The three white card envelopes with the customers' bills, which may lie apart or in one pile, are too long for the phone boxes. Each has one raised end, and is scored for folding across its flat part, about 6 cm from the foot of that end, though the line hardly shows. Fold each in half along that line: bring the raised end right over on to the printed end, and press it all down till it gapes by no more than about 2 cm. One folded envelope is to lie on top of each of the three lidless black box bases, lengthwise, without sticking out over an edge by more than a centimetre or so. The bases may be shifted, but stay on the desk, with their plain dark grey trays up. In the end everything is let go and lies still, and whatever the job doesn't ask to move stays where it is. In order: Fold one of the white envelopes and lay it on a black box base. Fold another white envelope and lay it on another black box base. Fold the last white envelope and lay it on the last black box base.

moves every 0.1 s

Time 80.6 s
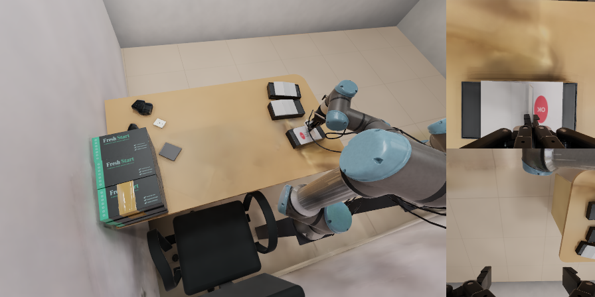C564 R775597373489587547402500478087 L643717382505600502406506467003

L503513501498500504498
L502513501498500504498
L501512501499500504498
L501510501499500504498
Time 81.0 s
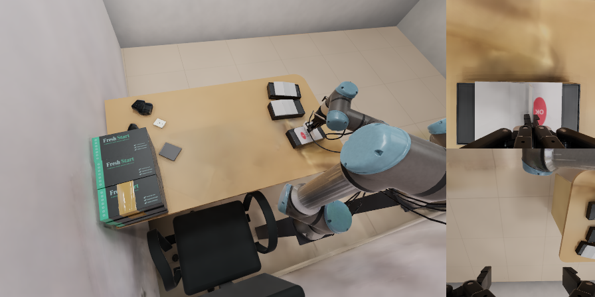C564 R775597373489587547402500478087 L643720382502600500406502467003

L499508500499500503498
L498506499
L496505499
L495504498
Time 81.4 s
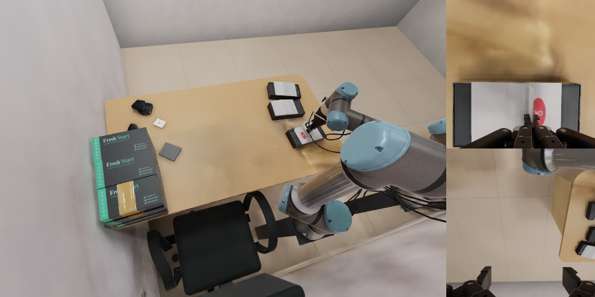C564 R775597373489587547402500478087 L643721382500600500406500467003

L495504498
L495503498
L495503498
L495503498
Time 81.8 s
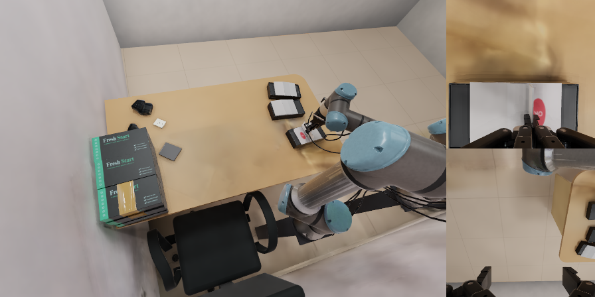C564 R775597373489587547402500478087 L642722381500600500406500467003

L495502498
L496502498
L496502499
L496502499
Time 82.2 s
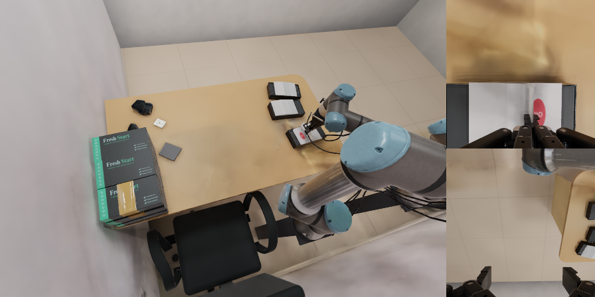C564 R775597373489587547402500478087 L641722381500600500406500467003

L496502499
L496502499
L496502499
L496501498
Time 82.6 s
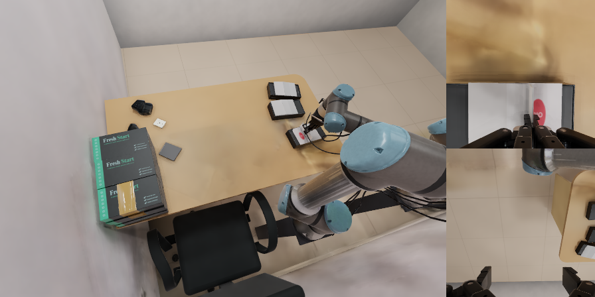C564 R775597373489587547402500478087 L640723381500600500406500467003

L496501499
L497501499
L498500500
hold
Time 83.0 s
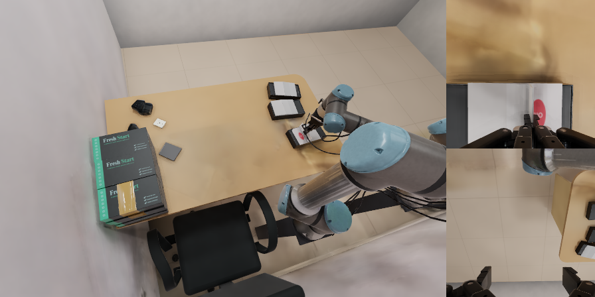C564 R775597373489587547402500478087 L640723381500600500406500467003

hold
hold
L499500500500500500528
L500500500500500500528
L500500500500500500528
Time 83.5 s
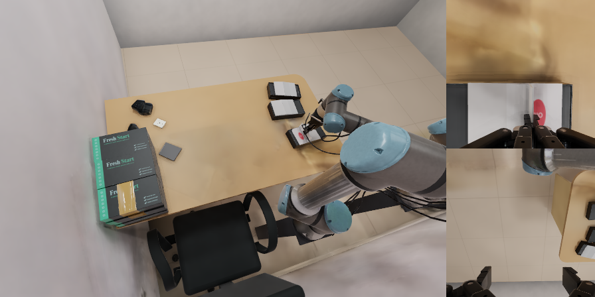C564 R775597373489587547402500478087 L639723381500600500406500467009

L500500500500500500528
L500500500500500500515
hold
hold
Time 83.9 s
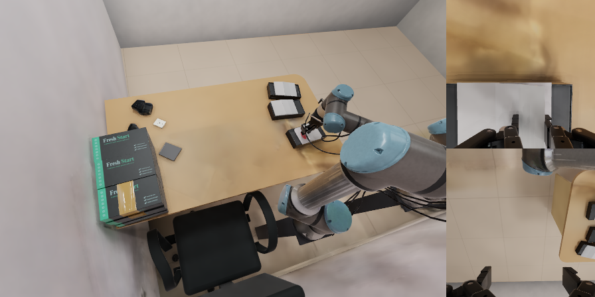C564 R775597373489587547402500478087 L639723381500600500406500467031

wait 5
L496494498
L491488496
L484476494
L480465492
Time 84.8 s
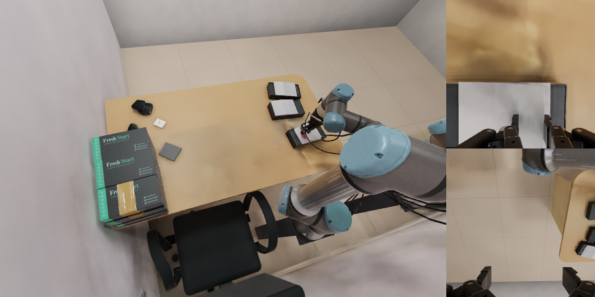C564 R775597373489587547402500478087 L637720380500600500406500467031

L481452493
L484441494
L493431497
L501423500
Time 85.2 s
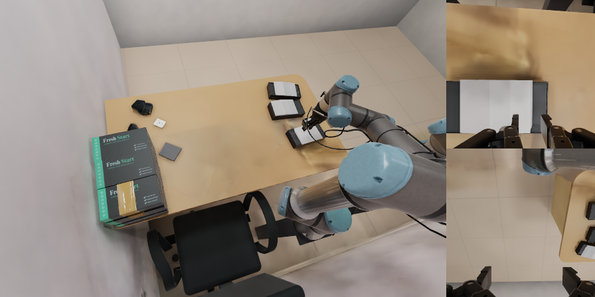C564 R775597373489587547402500478087 L634707379500600500406500467031

L504439501
L504457501
L503475500
L502487500
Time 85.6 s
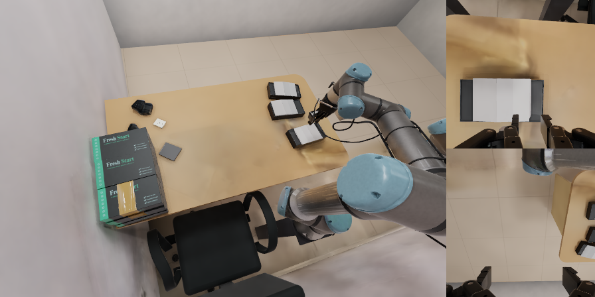C564 R775597373489587547402500478087 L634695379500600500406500467031

L501494500
hold
L500503501
L500505500
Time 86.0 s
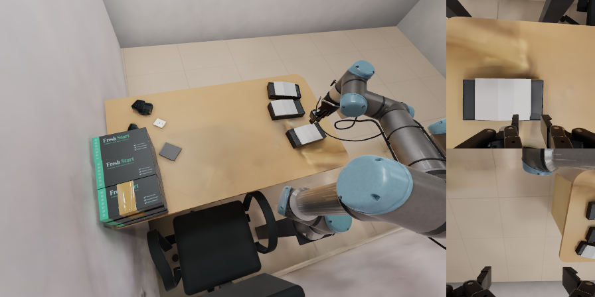C564 R775597373489587547402500478087 L635693379500600500406500467031

L500505500
L500505500
L500504500
L500503500
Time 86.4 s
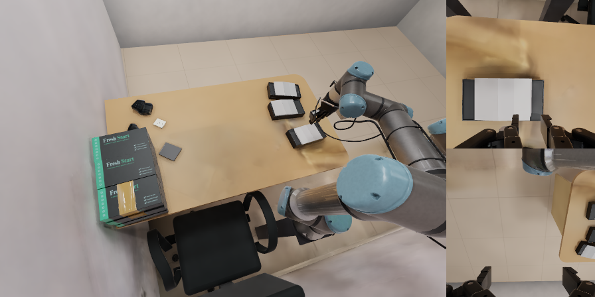C564 R775597373489587547402500478087 L635694379500600500406500467031

hold
hold
hold
hold
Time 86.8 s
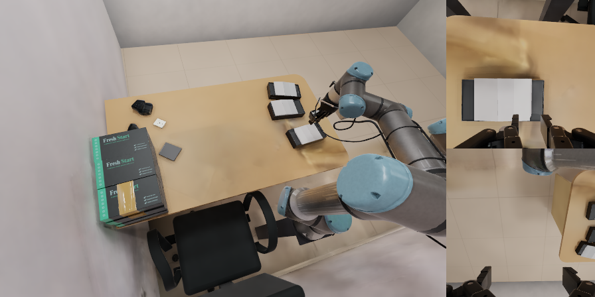C564 R775597373489587547402500478087 L635694379500600500406500467031

hold
hold
hold
hold
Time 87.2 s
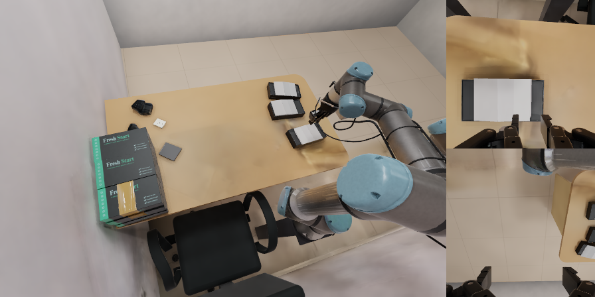C564 R775597373489587547402500478087 L635694379500600499406500467031

hold
hold
hold
hold
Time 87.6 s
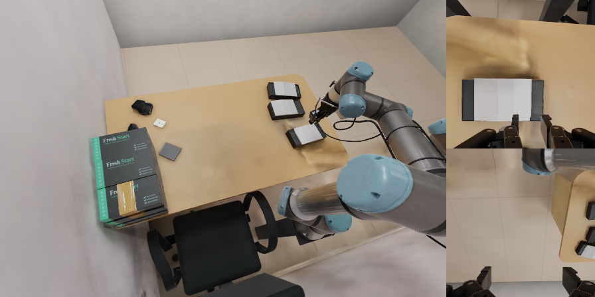C564 R775597373489587547402500478087 L635694379500600500406500467031

hold
hold
hold
hold
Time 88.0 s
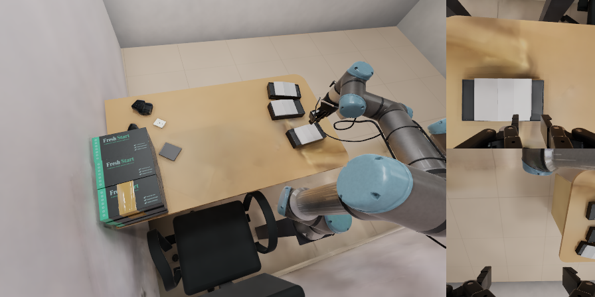C564 R775597373489587547402500478087 L635694379500600500406500467031

done
